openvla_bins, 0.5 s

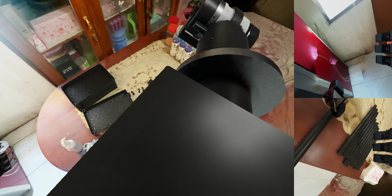R 79 13 966, 21 30 93, -75 66 -4, 108, tips -114 -45 142, -156 -167 131, -129 -187 131, -103 -206 124. L -755 333 629, -95 10 31, 11 -81 58, 114, tips -112 41 144, -162 175 129, -136 197 129, -109 215 122. Base. Head -52 62. Camera 906, 0 -47 -88

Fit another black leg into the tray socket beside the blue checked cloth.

120 111 119 121 123 130 255 128 131 129 124 124 126 124 123 126 124 124 126 129 131 131 127 128 128 255 128 128 128 128 128 128 128 128 128 128 128 128 128 128 129 128 128
